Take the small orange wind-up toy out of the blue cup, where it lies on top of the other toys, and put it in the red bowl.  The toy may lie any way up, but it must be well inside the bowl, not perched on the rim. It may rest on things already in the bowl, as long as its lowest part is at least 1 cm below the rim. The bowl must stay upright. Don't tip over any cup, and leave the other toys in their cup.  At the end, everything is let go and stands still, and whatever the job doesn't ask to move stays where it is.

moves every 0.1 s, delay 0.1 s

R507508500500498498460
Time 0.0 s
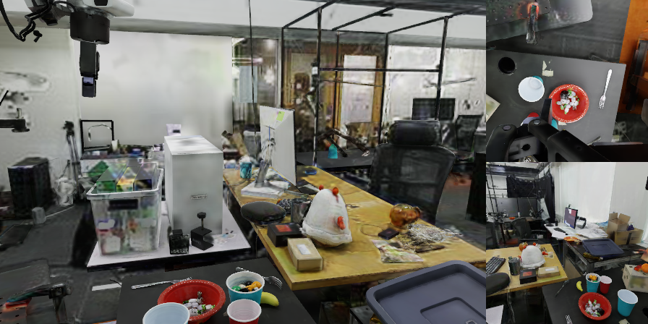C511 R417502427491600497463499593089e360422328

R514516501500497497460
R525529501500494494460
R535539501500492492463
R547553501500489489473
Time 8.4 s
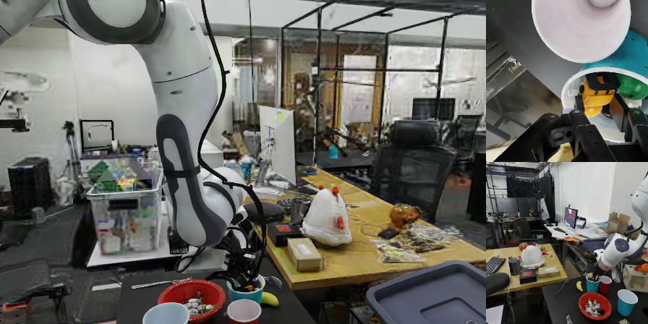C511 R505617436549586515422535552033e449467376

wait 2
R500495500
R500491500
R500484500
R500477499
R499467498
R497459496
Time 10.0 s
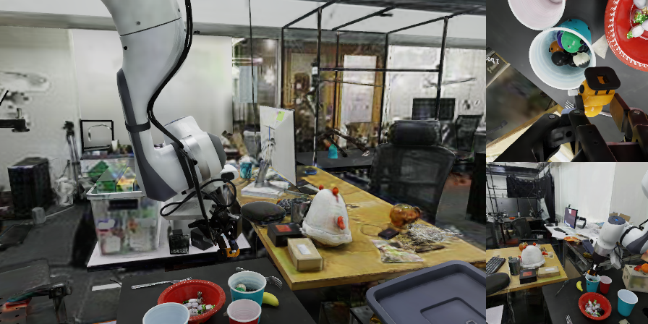C511 R487596445530595512417519552033e438449375

R424527500489497524490
R446537495491497521490
R466546494493498518490
R483545494495498512490
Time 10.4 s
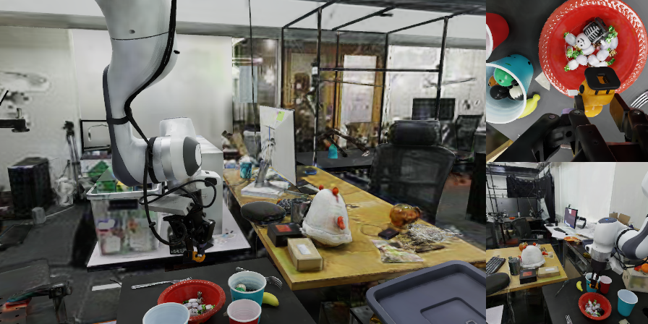C511 R467602447508600504413506550033e439450375

R494541497497498508490
R497532500498499504490
R499524501498499502490
R500515501
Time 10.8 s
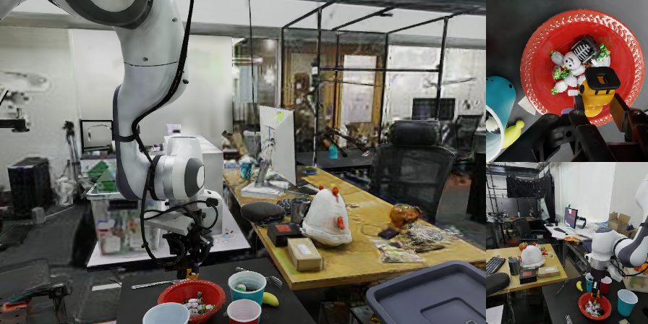C511 R464613446500600501413500550033e444458376

R500509502
R500505502499497500490
R500503501499497500490
R499503500499497500490
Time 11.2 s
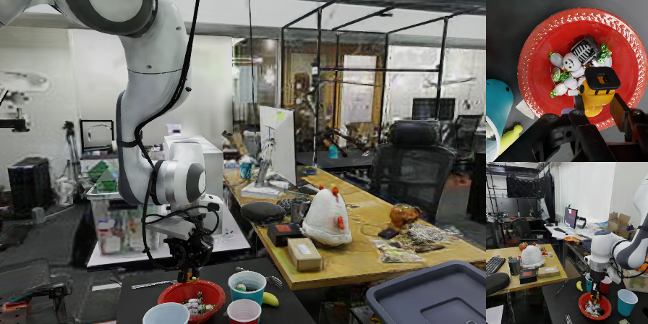C511 R464615446500600501414499550033e446461377

R499503500
R498503499
R499502499
hold
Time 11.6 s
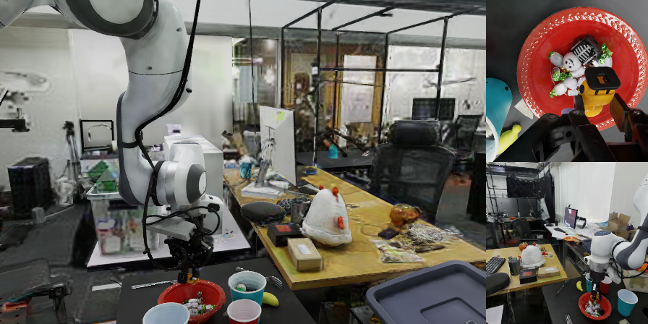C511 R464616446500600501413499549033e446461377

hold
hold
hold
hold
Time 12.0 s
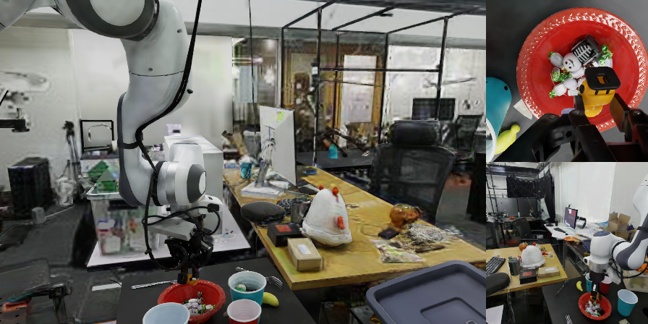C511 R464616446500600500412500548033e446462377

hold
hold
hold
hold
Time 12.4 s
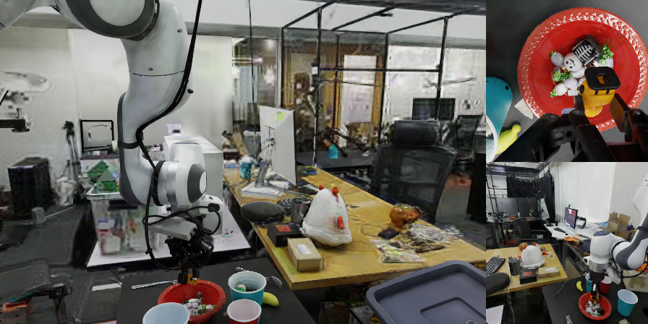C511 R464616446500600500412500548033e446462377

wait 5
R503507502
R507513504
R511523506
R515532508
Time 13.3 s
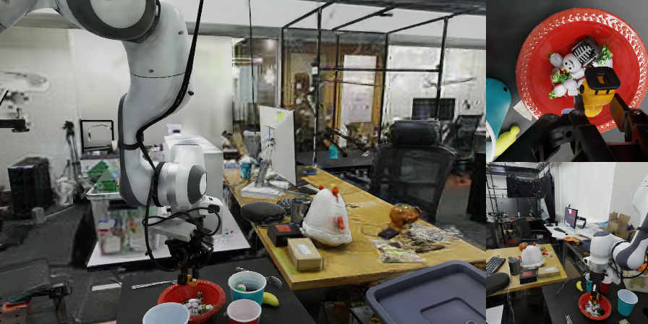C511 R464617446499600500412499548033e447463377

R515535507
R513536508
R510531508
R508525509
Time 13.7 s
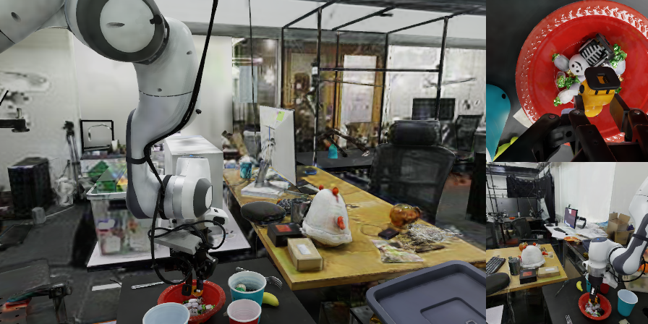C511 R466625446498600500413498549033e450470378

R507518509
R507513508
R507508507
R506505506
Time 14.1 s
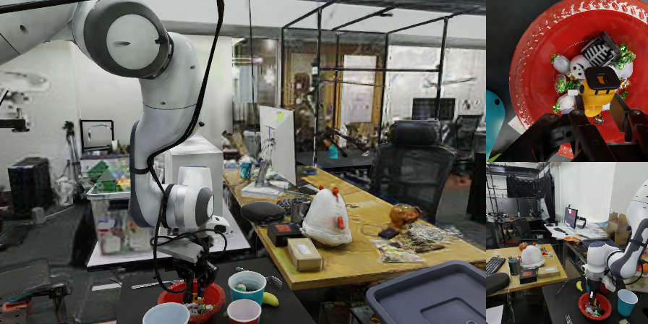C511 R467630447498600499413499549033e450475380

R506504506
R505503506
R505503506
R505503506
R504503505
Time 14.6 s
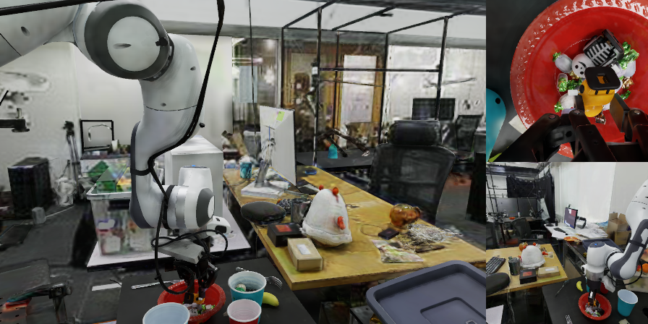C511 R468631447499600499413499549033e450475381

R502502504
R501502502
hold
hold
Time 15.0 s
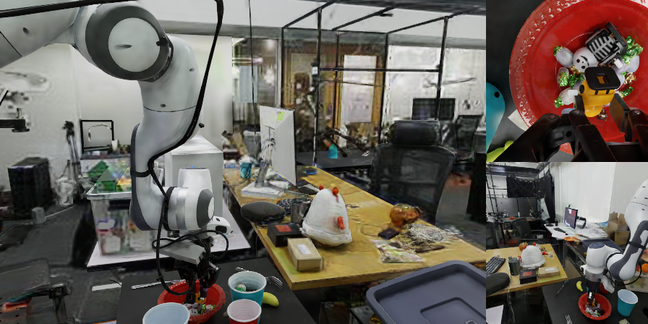C511 R468631448500600500412500548033e450476382

hold
R499499500500501500521
R499499500500501500521
R499498500500501500521
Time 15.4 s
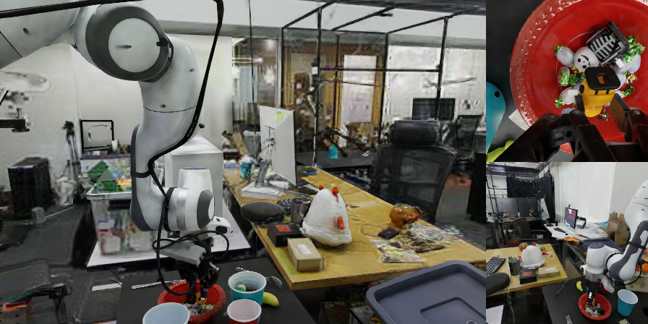C511 R468632449500600500412500548036e450476382

R499498499499501500514
R499497499
R499496499
R499489499
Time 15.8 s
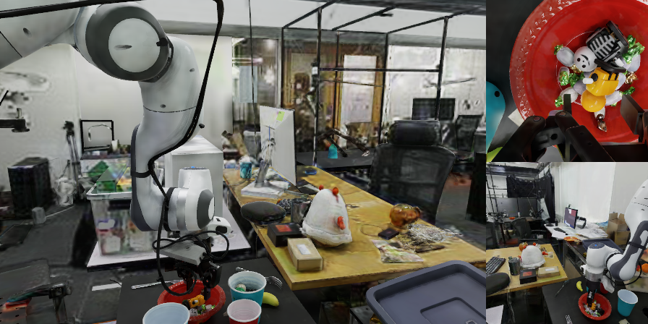C511 R468632449500600501412500548054e450476382

R499483499
R499469499
R498456498
R496442495
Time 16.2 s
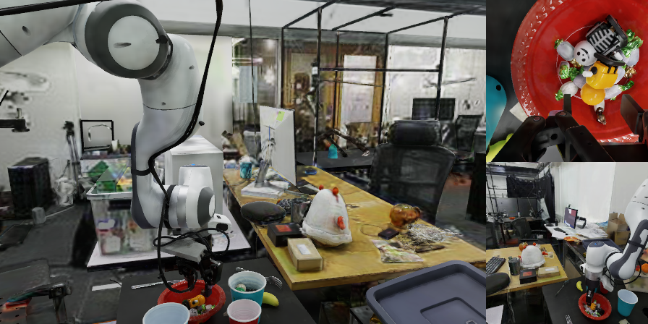C511 R469629450501600502412500548054e449474382

R495432489497500501500
R494432484496499502500
R493435481496499502500
R492447480496499502500
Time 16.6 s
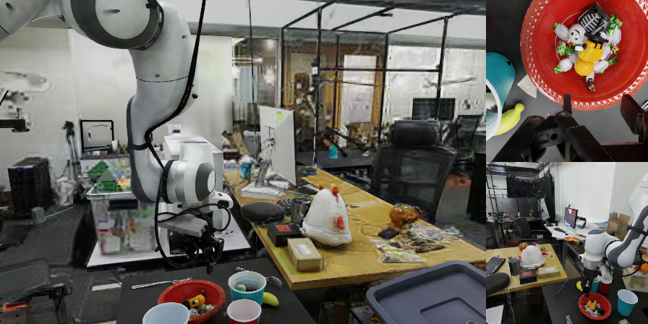C511 R470613453501600504413499549054e447464378

R491459480496499501500
R490474481496499501500
R490484483496499502500
R491490484496500502500
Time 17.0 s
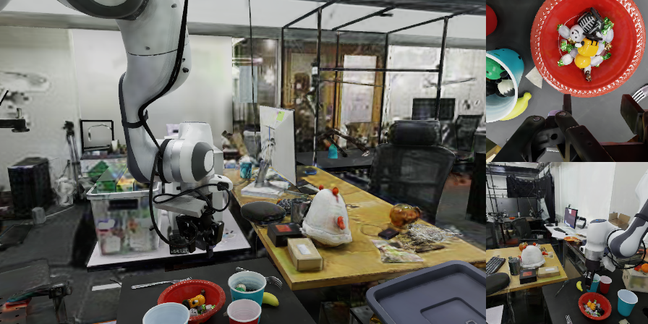C511 R470603452501600504413500549054e444456374

R493492486496500502500
R494492487496500502500
R495492487496500501500
R496492490
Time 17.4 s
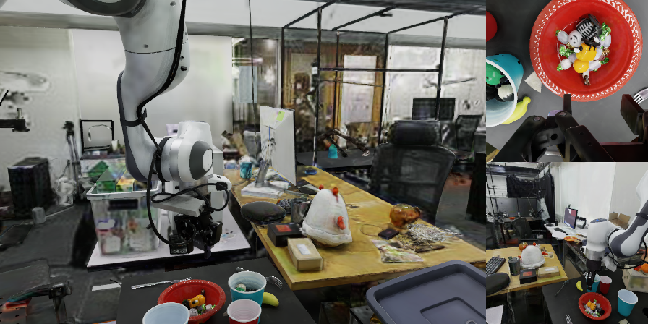C511 R469603451500600502413499549054e443455373

R498493493
R498495496
R499498498
hold
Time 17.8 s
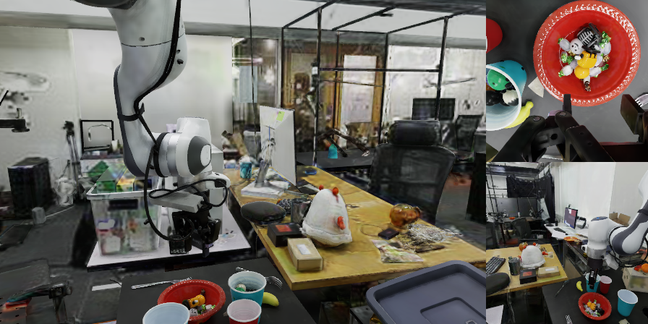C511 R468601448500600500413500549054e442453372

R500502501
R501502502
R501502502
R501502502
R501502502
R501502502
R501502502
R501502502
R501502502
R501502502
R501502502
R501502502
R501502502
R501502502
R501501502
R501501502
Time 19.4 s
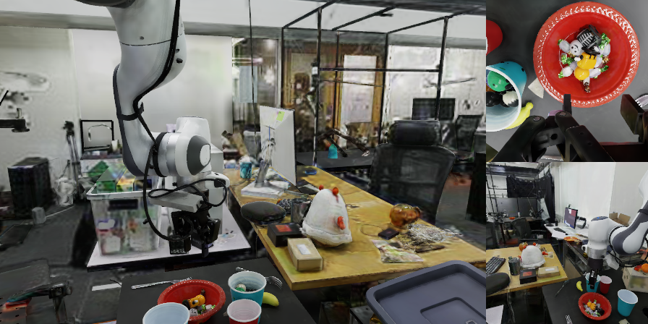C511 R468601448500600499413500549054e442452372

hold
hold
hold
hold
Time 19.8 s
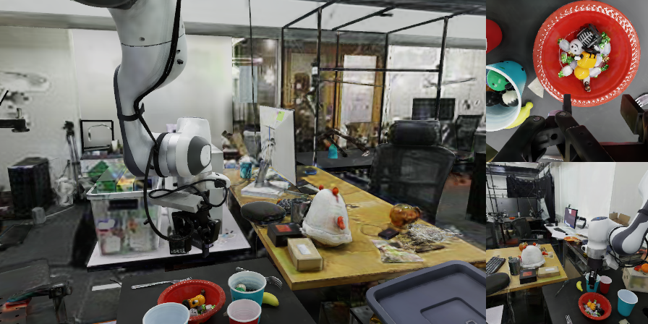C511 R468601448500600500413500549054e443453372

done
